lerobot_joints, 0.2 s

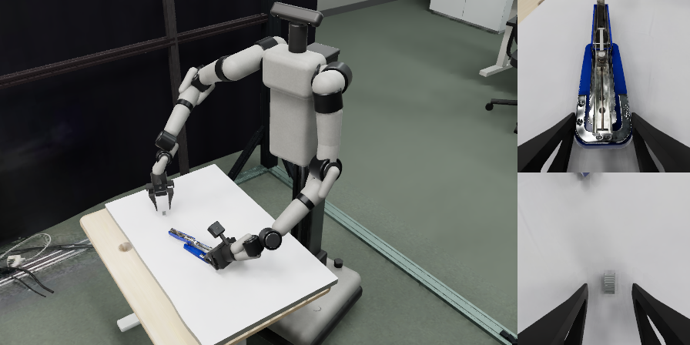R joints 10 66 -14 -109 10 31 -38, 399 -324 36, 21 28 -94, 78 -62 -1, 44. L joints -4 12 -22 -63 -21 -17 -61, 460 -21 17, 0 -82 -57, -100 1 -1, 56. Torso joints 640. Base. Camera 1397 919 1255, -65 -51 -56, -62 78 0
{"right_j1.pos": 10.5, "right_j2.pos": 66.2, "right_j3.pos": -13.9, "right_j4.pos": -108.9, "right_j5.pos": 9.8, "right_j6.pos": 31.1, "right_j7.pos": -38.4, "right_grip.pos": 49, "left_j1.pos": -4.5, "left_j2.pos": 11.7, "left_j3.pos": -21.5, "left_j4.pos": -62.9, "left_j5.pos": -21.3, "left_j6.pos": -17.2, "left_j7.pos": -60.6, "left_grip.pos": 62, "t1.pos": 640.0, "forward.pos": 0.0, "left.pos": 0.0, "turn_left.pos": 0.0}

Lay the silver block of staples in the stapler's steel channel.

{"right_j1.pos": 10.7, "right_j2.pos": 66.1, "right_j3.pos": -13.8, "right_j4.pos": -108.7, "right_j5.pos": 9.8, "right_j6.pos": 31.1, "right_j7.pos": -38.1, "right_grip.pos": 51, "left_j1.pos": -4.5, "left_j2.pos": 11.7, "left_j3.pos": -21.5, "left_j4.pos": -62.9, "left_j5.pos": -21.3, "left_j6.pos": -17.2, "left_j7.pos": -60.6, "left_grip.pos": 17, "t1.pos": 640.0, "forward.pos": -0.1, "left.pos": -0.1, "turn_left.pos": 0.0}
